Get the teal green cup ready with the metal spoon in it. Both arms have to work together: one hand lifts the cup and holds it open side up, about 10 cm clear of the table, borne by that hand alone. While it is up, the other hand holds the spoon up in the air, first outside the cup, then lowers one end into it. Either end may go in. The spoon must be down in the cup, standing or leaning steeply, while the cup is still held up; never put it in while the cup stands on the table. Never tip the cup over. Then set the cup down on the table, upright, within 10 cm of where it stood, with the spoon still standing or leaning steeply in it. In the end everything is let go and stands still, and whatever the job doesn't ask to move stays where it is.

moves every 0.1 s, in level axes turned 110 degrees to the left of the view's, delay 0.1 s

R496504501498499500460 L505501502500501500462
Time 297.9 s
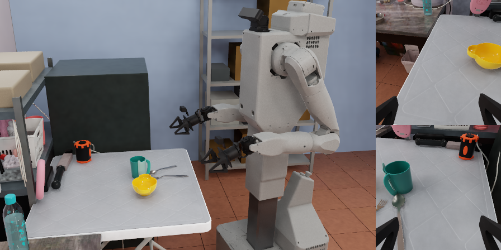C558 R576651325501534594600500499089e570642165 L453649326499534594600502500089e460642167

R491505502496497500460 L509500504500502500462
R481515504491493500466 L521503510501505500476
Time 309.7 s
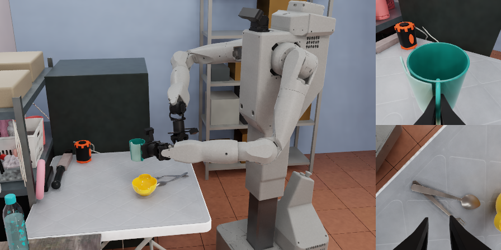C558 R523662328470595499441482579023e634573289 L532652378592527528529500404005e443636261

R490505509503473487500e470512518
R491509508505474487500
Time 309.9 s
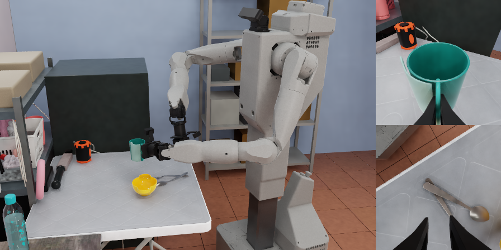C558 R523663329481598495424488564023e628574294 L532652378592527528529500404005e443636261

R496517500505473485500
R494512503509473488500e478512509
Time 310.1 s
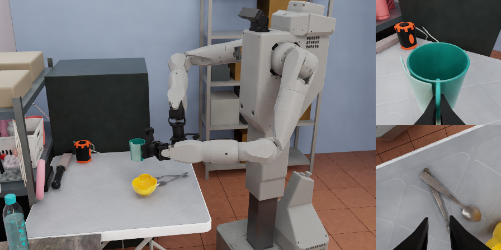C558 R523667330492600496413495549023e623574297 L532652378592527528529500404005e443636261

R491505509512473491500e484519502
R492509507513474495500
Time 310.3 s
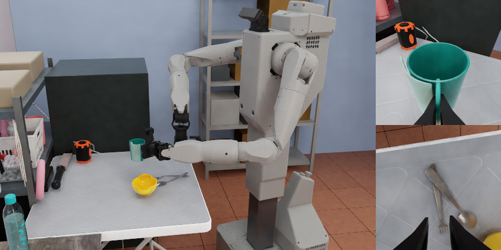C558 R521667333500600504404499530023e618576299 L532652378592527528529500404005e443636261

R499519498512474494500
R495514498512475499500e506518490
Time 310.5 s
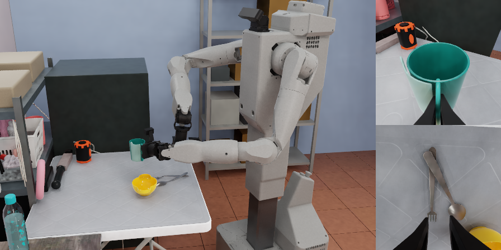C558 R521670334504599514401502512023e617578299 L532652378592527528529500404005e443636261

R493506504513477502500e513523484
R494506503510481505500
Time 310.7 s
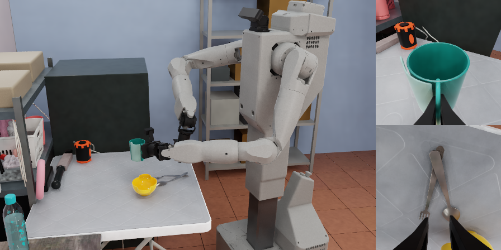C558 R519670336501597525400502493023e618580298 L532652378592527528529500404005e443636261

R505515495505486503500
R503510497503491502500e513520482
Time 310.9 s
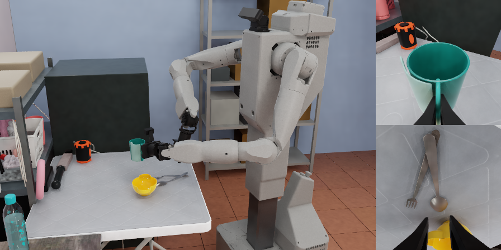C558 R518672336494595531402500480023e620583295 L532652378592527528529500404005e443636261

R499502501503495502500e510525481
R499504497501498502500e506518487
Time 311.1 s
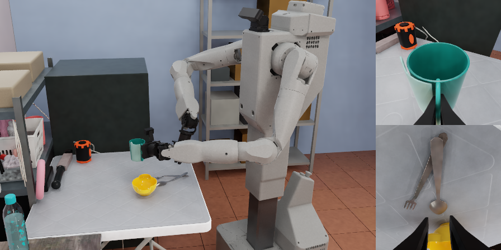C558 R518672338491594534403500475023e622585293 L532652378592527528529500404005e443636261

R503511490
R502507494
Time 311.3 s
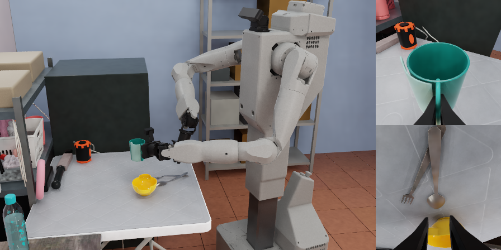C558 R518673337490593534403500474023e623588291 L532652378592527528529500404005e443636261

hold
R498499500
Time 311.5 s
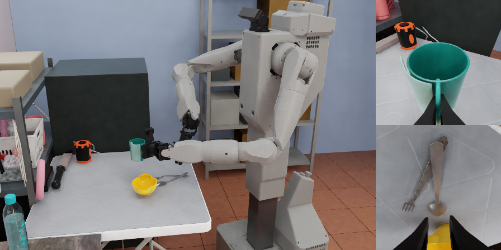C558 R519674336491594533403500474023e624589290 L532652378592527528529500404005e443636261

R499500498
R499501499
